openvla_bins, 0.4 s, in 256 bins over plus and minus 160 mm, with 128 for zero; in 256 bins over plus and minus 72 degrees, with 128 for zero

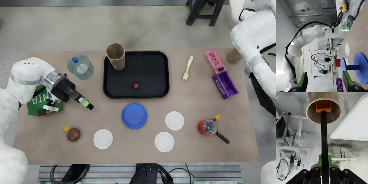R 547 -276 641, 70 -1 71, -26 -94 24, 14. L -202 62 722, 81 56 -15, 0 25 97, 75. Camera 875, -1 -25 -97

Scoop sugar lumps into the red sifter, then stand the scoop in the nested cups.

133 141 182 127 125 129 0 128 128 128 128 128 128 219
